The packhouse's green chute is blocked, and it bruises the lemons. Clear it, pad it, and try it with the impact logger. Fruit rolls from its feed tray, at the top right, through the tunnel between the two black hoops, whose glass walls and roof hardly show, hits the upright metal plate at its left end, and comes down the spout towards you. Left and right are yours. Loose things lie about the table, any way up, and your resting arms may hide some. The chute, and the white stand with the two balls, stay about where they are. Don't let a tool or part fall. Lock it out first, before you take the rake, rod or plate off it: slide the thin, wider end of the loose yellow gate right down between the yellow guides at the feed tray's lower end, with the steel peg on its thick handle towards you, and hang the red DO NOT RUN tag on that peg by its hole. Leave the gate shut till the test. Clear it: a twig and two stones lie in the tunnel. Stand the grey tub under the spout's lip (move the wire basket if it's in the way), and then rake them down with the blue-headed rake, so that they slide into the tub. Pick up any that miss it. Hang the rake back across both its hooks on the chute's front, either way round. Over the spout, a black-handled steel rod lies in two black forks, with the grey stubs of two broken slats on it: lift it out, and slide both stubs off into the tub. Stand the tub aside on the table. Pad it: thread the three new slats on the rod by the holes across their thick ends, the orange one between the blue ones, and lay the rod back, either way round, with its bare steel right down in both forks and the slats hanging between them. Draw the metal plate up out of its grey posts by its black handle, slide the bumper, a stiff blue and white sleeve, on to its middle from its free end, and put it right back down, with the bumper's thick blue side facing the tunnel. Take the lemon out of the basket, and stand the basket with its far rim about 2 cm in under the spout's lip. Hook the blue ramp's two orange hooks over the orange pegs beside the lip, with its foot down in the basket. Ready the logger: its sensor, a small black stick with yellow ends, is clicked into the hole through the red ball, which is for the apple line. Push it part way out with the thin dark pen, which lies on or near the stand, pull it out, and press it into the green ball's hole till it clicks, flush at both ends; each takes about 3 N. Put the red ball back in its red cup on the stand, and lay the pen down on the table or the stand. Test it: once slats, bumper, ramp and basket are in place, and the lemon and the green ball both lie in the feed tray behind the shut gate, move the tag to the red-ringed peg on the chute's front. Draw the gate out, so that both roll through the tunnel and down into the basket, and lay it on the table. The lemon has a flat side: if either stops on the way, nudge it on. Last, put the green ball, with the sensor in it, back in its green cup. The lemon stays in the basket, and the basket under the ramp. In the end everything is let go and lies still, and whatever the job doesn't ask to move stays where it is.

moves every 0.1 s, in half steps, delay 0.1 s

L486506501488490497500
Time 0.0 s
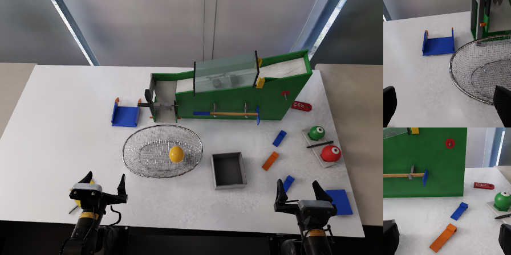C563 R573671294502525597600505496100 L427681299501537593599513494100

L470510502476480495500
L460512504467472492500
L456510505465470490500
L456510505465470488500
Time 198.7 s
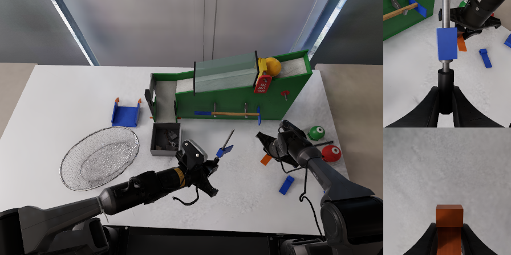C563 R566699328503598521570512430023 L512666300571556542562478425014

R452430507507504524490 L512510501491492483490
R448426509508504526490 L514512499491490481490
R440414510508502530490 L516516499489490477490
R450428507507502524490 L514512499491492481490
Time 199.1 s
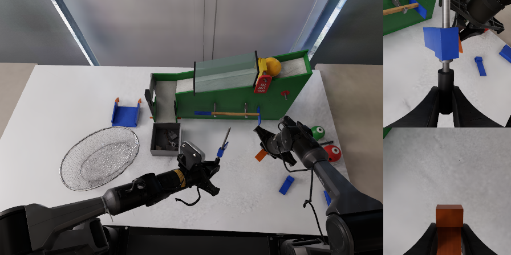C563 R559690329492597523565523428023 L514668301574551544564468430014

R450426505507502524490 L514512497489490481490
R446422505508502526490 L516514495491490481490
R440412506510504529490 L518518495491486479490
R452428505507502524490 L512514497493488484490
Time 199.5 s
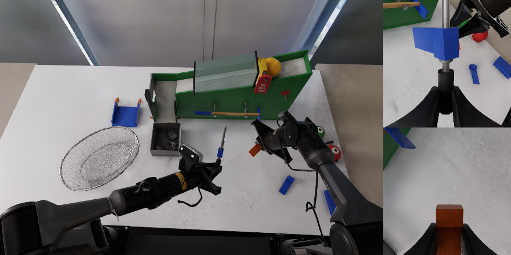C563 R552681329480594527560533427023 L516671300576546545564457436014

R450426505507504524490 L506514502495486486490
R446420503508504528490 L502518506495482484490
R438410504508506532490 L502524506495480482490
R450424503508504526490 L500518506497484486490
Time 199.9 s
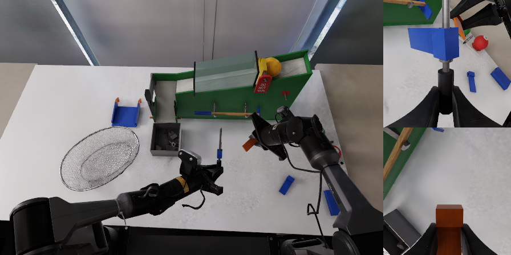C563 R545672330469590530553542427023 L517674301575542551566449444014

R450424501508504526490 L500508504500492492490
R446418501508504528490
R438408502510504531490
R450422501508502526490 L502500496
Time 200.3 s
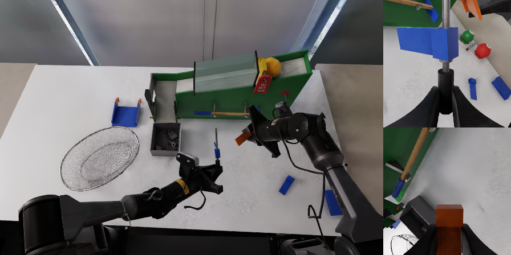C563 R536662331458584534544552426023 L517675302575539554566447447014

R448422499508502526490 L502502496
R444418499508502530490 L502502496
R436408498510504533490
R428406498512506537490
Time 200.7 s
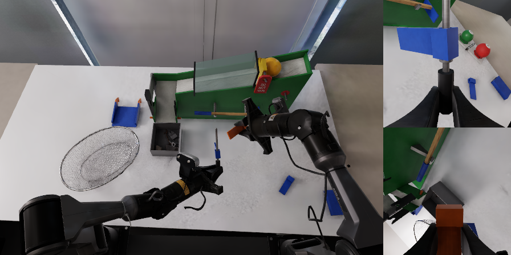C563 R529654331449578536535557426023 L517675301575539554566447447014

R424406503512506539490
R432414506512506537490
R436426506514506537490
R440440504514506535490
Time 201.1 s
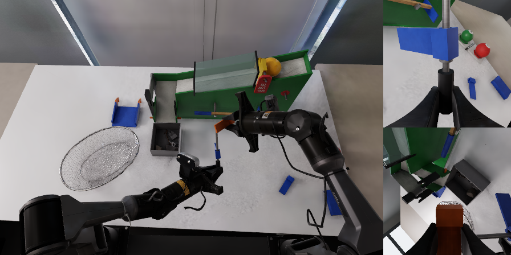C563 R518646332438567541522565427023 L517675301575539554566447447014

R444450501512506531490
R456462501510504525490
R472474494507504518490
R483484489507502514490
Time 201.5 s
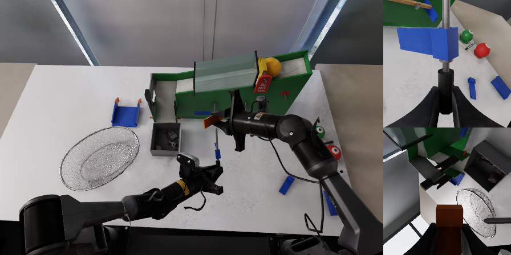C563 R511643332431557546510570429023 L517675301575539553566447447014

R491488485507500510490
R493486484508500508490
R493486486508498506490
R493484486508498506490
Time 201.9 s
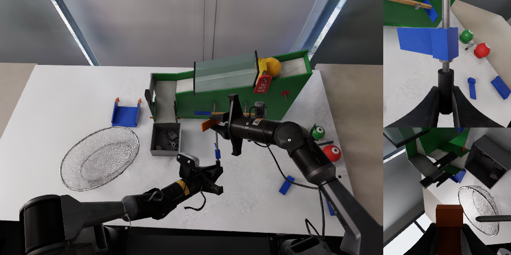C563 R510645330430555546508570429023 L517675301575539553566447447014

R493486486506498506490
R493482490506500506490
R494478494506500506490
R494476498506500506490
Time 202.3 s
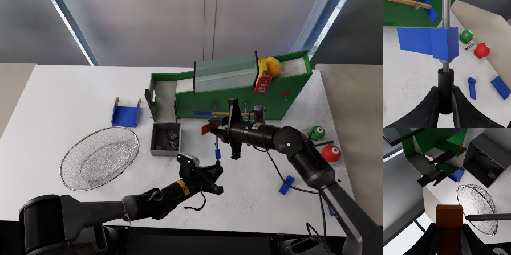C563 R510647329430554547507570429023 L517675301575539553566447447014

R496474498506498506490
R496474496506498504490
R496476496506498504490
R496480498506498504490
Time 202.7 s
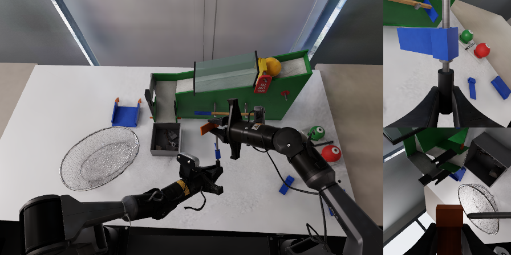C563 R509646329430553547507571430023 L517675301575539553566447447014

R498484500
R498488500
R500492502
R500494502
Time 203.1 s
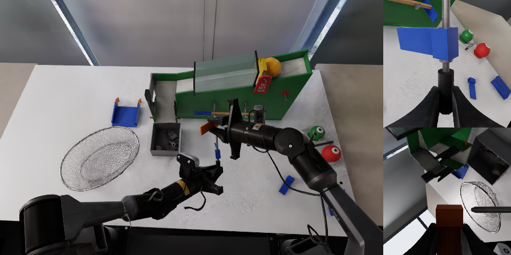C563 R509644328429552547507572431023 L517675301575539553566447447014

R500496502
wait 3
R502506500498504498490
R504512500498508496490
R506516502498510494490
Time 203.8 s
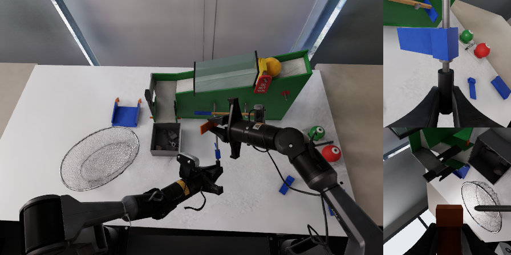C563 R509643329429551548506573432023 L517675301575539553566447447014

R506516500498508494490
R506516500498504496490
R506516498
R504516498
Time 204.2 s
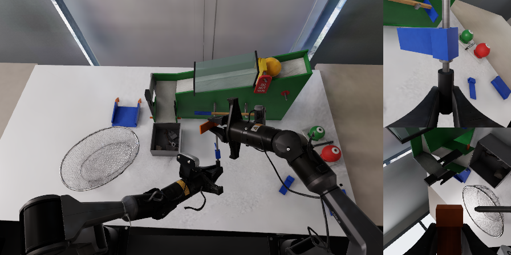C563 R509644329431552550505573432023 L517675301575539553566447447014

R504514500
R504512500
R502510500
R502506500
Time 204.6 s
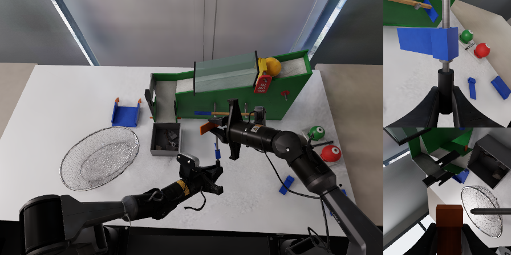C563 R509645328432553550505572431023 L517675301575539553566447447014

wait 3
R502504498
R504508498498500498490
R502510494
R499510490
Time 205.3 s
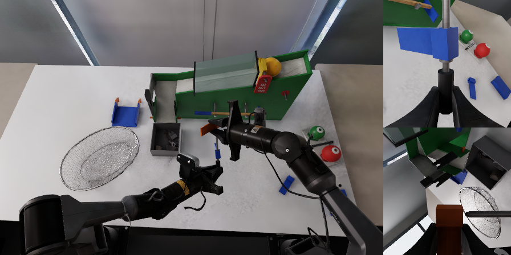C563 R510646328432554550506572430023 L517675301575539553566447447014

R499508490
R499508490
R501510490
R501510490
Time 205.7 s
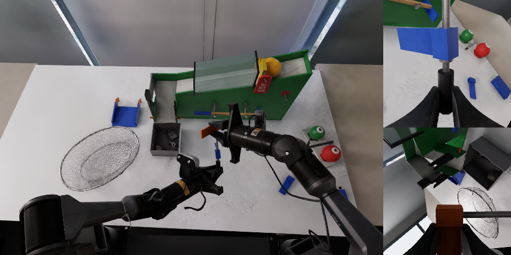C563 R510648326432554550506571430023 L517676301575539553566447447014

R500506494
hold
hold
hold
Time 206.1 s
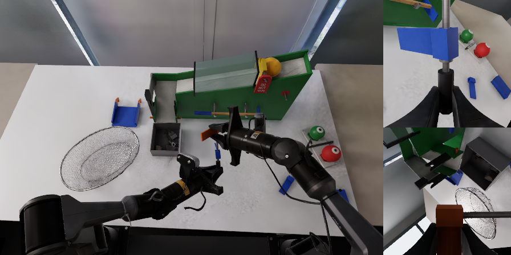C563 R510649326432554550506571430023 L517676301575539553566447447014

R502506494
R501512488
R501516486
R501512490
R502510492
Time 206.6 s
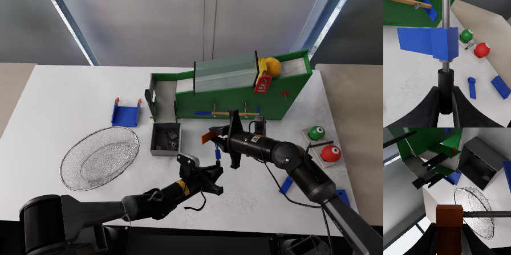C563 R510651324432554550506571430023 L517676301575539553566447447014

R502510492
R501512490
R501512488
R502510492
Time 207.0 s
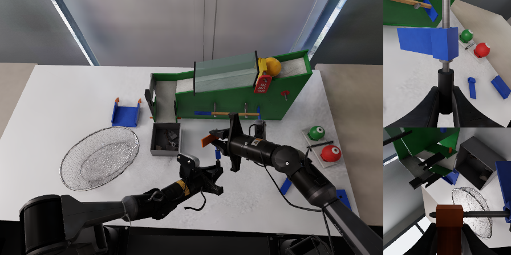C563 R511653322432554550506572430023 L517676301575539553566447447014

R502506496
hold
R500500500500498500514
R500500500500498500514
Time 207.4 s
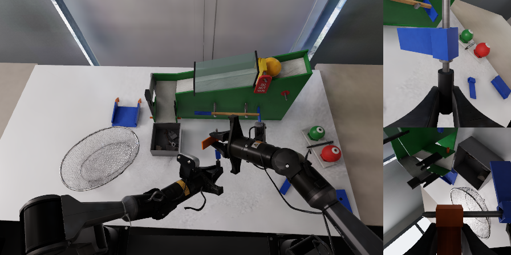C563 R511653321432554550506572431027 L517676301575539553566447447014

R498500498500498500509
hold
hold
hold
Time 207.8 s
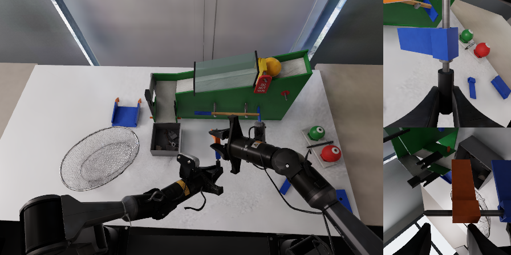C563 R510653321432554550506572431036 L517676301575539553566447447014

hold
hold
hold
hold
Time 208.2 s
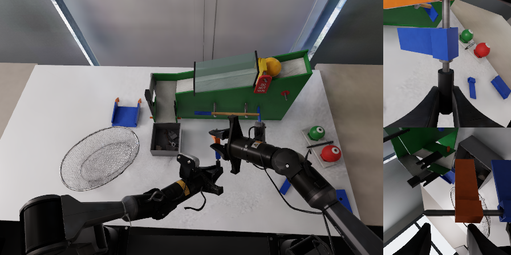C563 R510653321432554549507572431036 L517676301575539553566447447014

hold
hold
hold
hold
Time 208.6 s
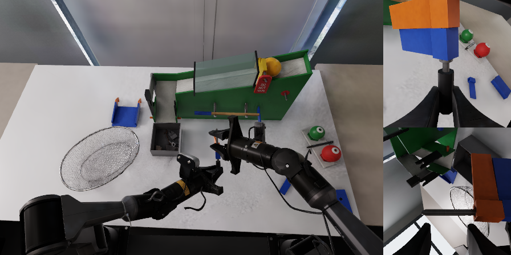C563 R510653321432554549507572431036 L517676301575539553566447447014

R523486487
R546472473498502498500
R548470469
R556500471495496488508
R565524474493492480508
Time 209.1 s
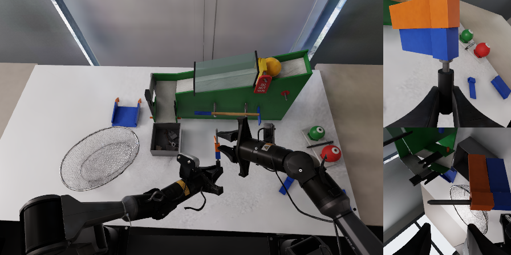C563 R517649317432555549507571430040 L517676301575539553566447447014

R567536476493490476500
R567550476490488473500
R567558478488486471500
R565560482488486471500
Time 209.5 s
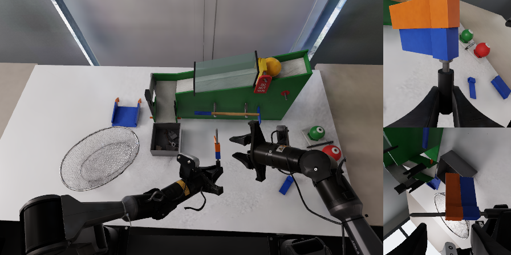C563 R528655314437566542520566427043 L517676301575539553566447447014

R567564482488484469500
R569568484486484469500
R567570484486486469500
R569570482486486469500
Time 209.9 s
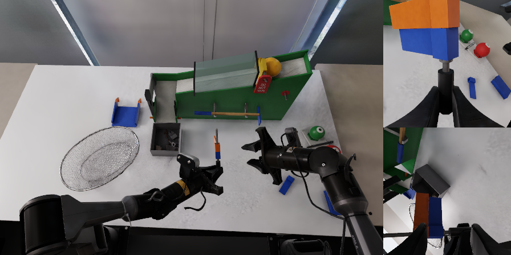C563 R540665311446578532538556426043 L517676301575539553566447447014

R571570482486486469500
R569566484486486469500
R569566482484486469500
R571568482484486469500
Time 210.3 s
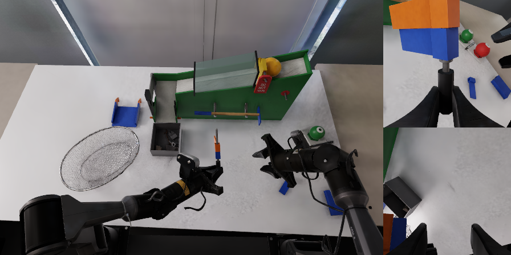C563 R549673309456586525550546427043 L517676301575539553566447447014

R569566482484486471500
R571568480484486471500
R573568480484486469500
R571564482486486469500
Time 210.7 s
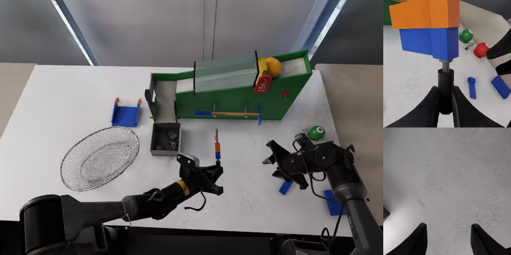C563 R560682306468594515562533428043 L517676301575539553566447447014

R571564482486486469500
R573562488488488469500
R570560490488488471500
R552544493493492478500
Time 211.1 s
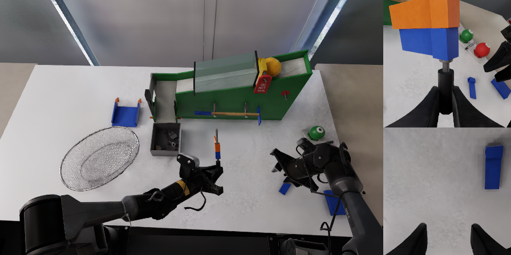C563 R570691303482598506571517432043 L517676301575539553566447447014

R544536493495492482500
R540534494495494484500
R540532494493494484500
R536530496495494486500
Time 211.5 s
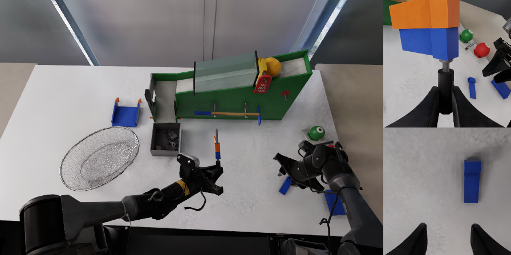C563 R576696302490599503575509434043 L517676301575539553566447447014

R530526496495496488500
R526522496497496488500
R522520497495496490500
R522520497495498490500
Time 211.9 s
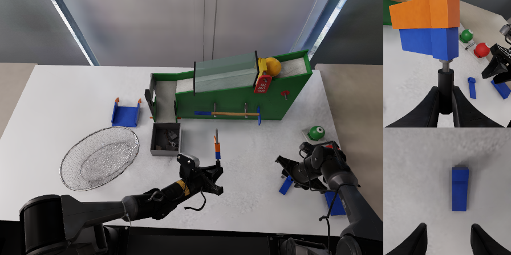C563 R579699301495600501577504436043 L517676301575539553566447447014

R520520497496498492500
R520518497498498492500
R516514497498500494500
R512512497
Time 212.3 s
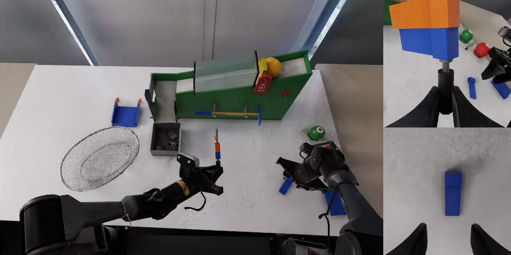C563 R581700301498600499578501438043 L517676301575539553566447447014

R508510498
R508508500
R506508500
R506508500
R506506500
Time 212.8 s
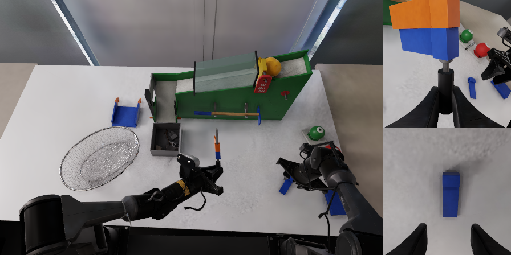C563 R582701301499600499578500438043 L517676301575539553566447447014

R504504500
hold
hold
hold
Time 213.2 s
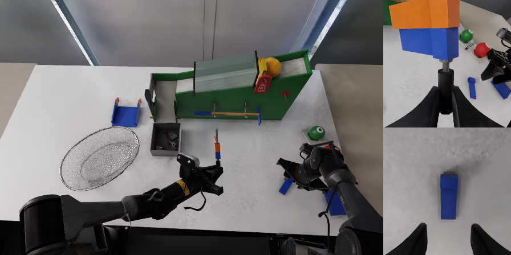C563 R582701301499600499578500438043 L517676301575539553566447447014

hold
R500530500
R498554502
R498554504
R498548506
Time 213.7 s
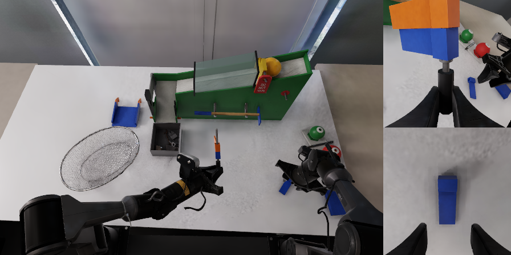C563 R582708300499600498578499437043 L517676301575539553566447447014

R498542506
R498540506
R496534504
R496524504
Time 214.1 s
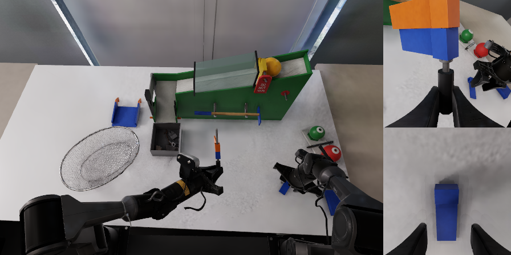C563 R583715300500600498578499437043 L517676301575539553566447447014

R494518504
R494516502
R494516502
R494518502
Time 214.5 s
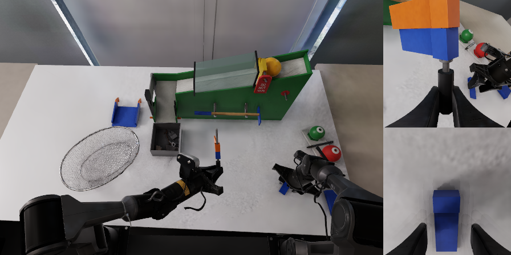C563 R583718301500600498578499437043 L517676301575539553566447447014

R494518502
R494514502
R494506502
R492502502
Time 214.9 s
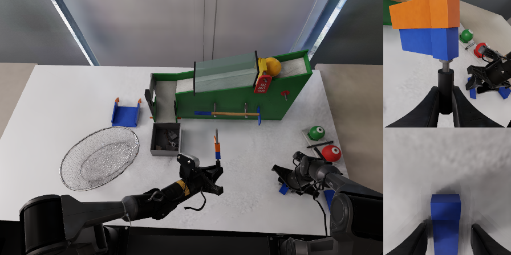C563 R583720301500600498577499437043 L517676301575539553566447447014

R492502502
R494502502
R494502502502498502470
R494502500502498502470
R494502498500498500483
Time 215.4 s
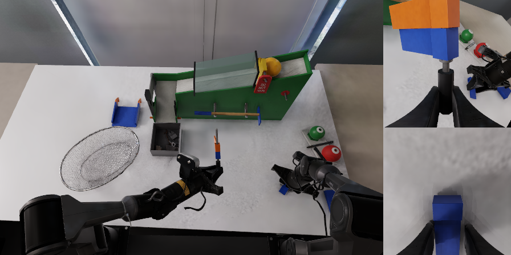C563 R583720301500600499578500437023 L517676301575539553566447447014

R496502496500498500491
R498502496500500500491
R498502496500500500491
R498502496
R498502496
R498502496
R498502496
R498502496
R498502498
R498502498
R498502496
R498502496
R498502496
hold
R498502498
R498502498
R498472496
R500440496
R479416517508506508490
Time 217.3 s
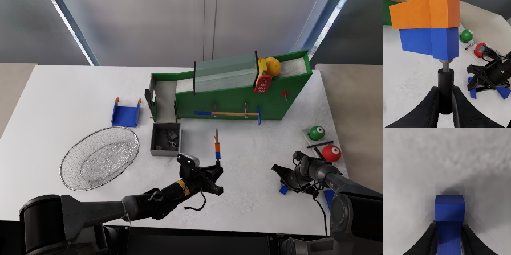C563 R583718301500600500578500437023 L517676301575539553566447447014

R460402538515512513490
R436400564523518523490
R416404577528520530490
R406402578530520536490
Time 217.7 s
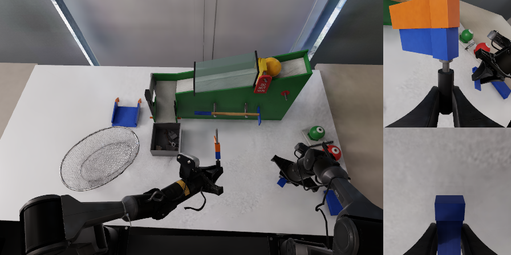C563 R573703310488599511571516432023 L517676301575539553566447447014

R400398574530520538490
R398390566528516540490
R397384558527514542490
R397376548525510545490
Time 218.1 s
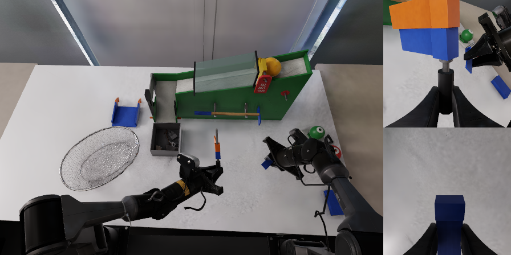C563 R557688321470591527558541429023 L517676301575539553566447447014

R396372540525508545490
R398368530523504545490
R399364520521502547490
R401360512521498547490
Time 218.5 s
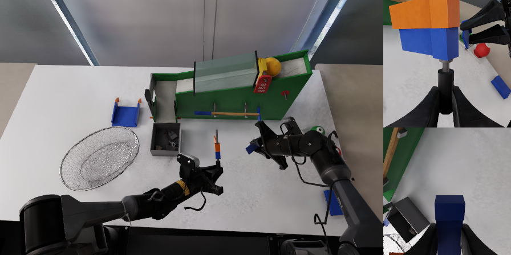C563 R541670327450578538543560433023 L517676301575539553566447447014

R402358504519496549490
R402358496515494549490
R401358490511492551490
R401368490505490552490
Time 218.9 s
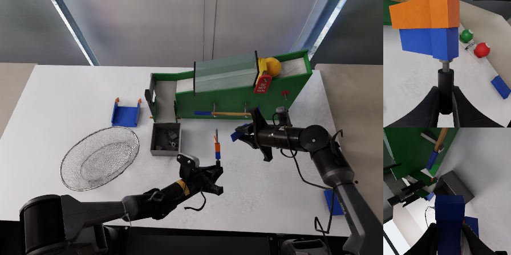C563 R527654329434562542528572437023 L517676301575539553566447447014

R401380492499488552490
R414410499491486545490
R428442504486488537490
R442462505486490529490
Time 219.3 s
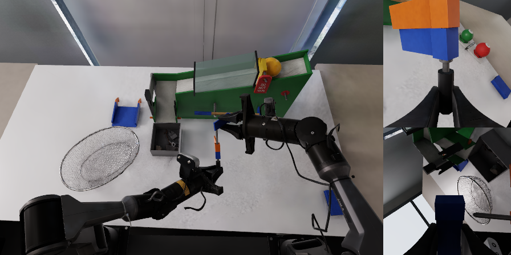C563 R512641330418544537511575434023 L517676301575539553566447447014

R456470503489492521490
R469478492495492514490
R481486483499494510490
R487492479500494508490
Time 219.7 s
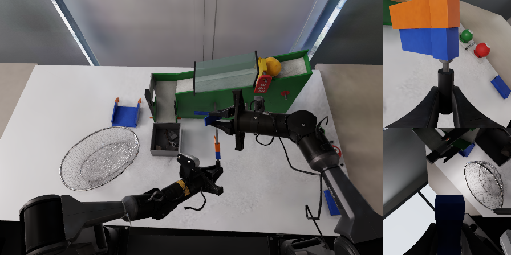C563 R508640331415540534507572431023 L517676301575539553566447447014

R491498479500494506490
R491496479502494504490
R491492479504496504490
R493490478504496506490
